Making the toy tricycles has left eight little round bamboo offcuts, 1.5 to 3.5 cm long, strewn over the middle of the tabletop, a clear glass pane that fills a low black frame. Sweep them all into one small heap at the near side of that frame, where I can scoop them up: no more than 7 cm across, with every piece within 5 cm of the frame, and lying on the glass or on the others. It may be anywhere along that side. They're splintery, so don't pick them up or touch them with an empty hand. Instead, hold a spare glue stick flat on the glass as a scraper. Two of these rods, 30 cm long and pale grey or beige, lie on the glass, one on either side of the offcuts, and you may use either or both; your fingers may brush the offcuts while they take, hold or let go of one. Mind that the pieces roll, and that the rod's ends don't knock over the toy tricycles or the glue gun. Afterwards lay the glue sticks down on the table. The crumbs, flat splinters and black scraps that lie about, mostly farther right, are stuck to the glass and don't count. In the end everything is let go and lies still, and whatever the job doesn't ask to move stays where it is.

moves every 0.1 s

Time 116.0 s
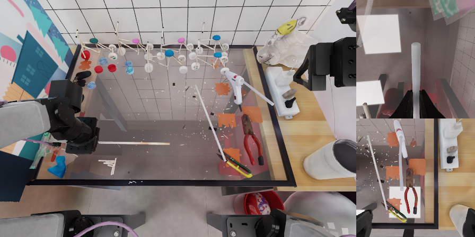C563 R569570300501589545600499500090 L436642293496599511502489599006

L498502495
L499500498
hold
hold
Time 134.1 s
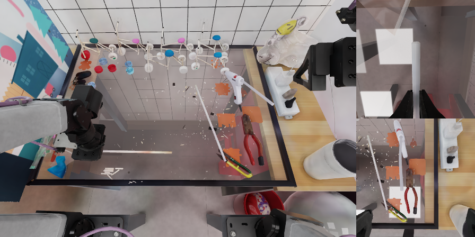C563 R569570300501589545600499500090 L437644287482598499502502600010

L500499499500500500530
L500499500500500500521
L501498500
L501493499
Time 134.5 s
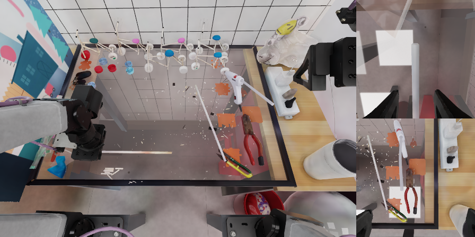C563 R569570300501589545600499500090 L437644287481598499502502600034

L502487500
L502473500
L502461500
L502449498
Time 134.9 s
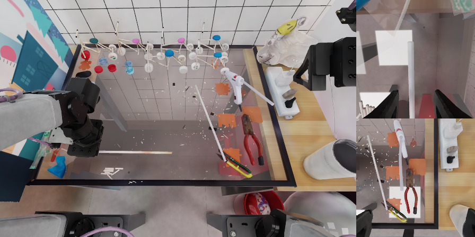C563 R569570300501589545600499500090 L437636289481598500502500600034

L502444494
L501449490497500499500
L501455487496500499500
L501468485495500499500
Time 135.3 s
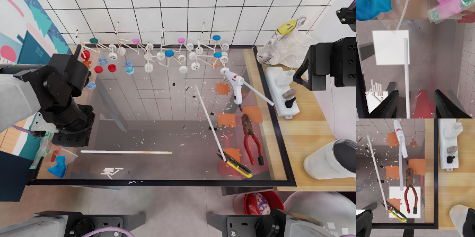C563 R569570300501589545600499500090 L437621290481598502502498600034

L502477485496500498500
L502486488497500498500
L502491491
L502493495
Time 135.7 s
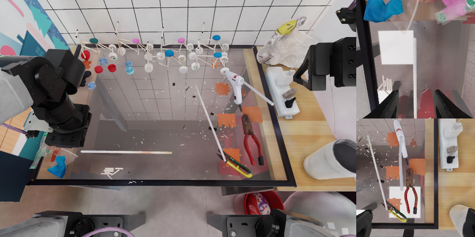C563 R569570300501589545600499500090 L437618288481598498502502600034

L503494497
L503494498
L503494499
L503495499
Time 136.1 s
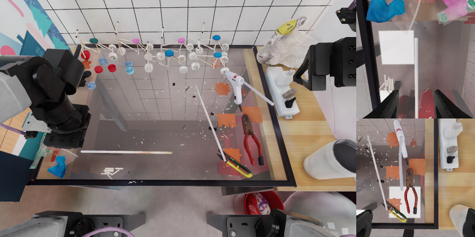C563 R569570300501589545600499500090 L437617287481598498502502600034

L503497500
L502499499
L502500500
hold
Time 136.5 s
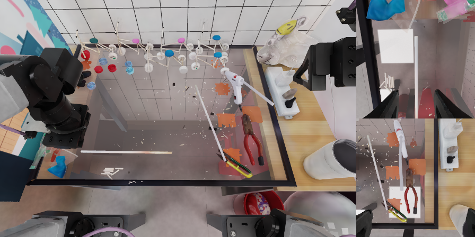C563 R569570300501589545600499500090 L437616287482598499502502600034

hold
hold
hold
hold
